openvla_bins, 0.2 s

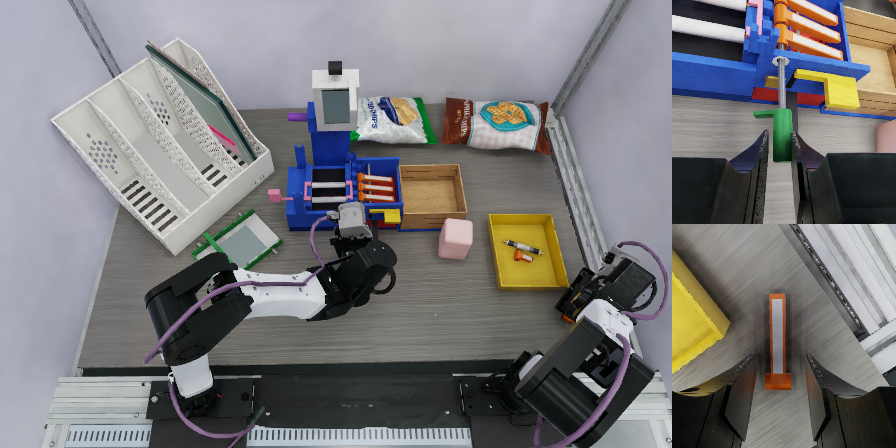R 508 180 966, 36 -1 93, 80 52 -30, 38. L 58 27 964, 9 -65 75, 96 -15 -25, 15. Camera 964, -2 -49 -87

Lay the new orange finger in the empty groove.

128 128 128 128 128 128 113 128 128 128 128 128 128 0
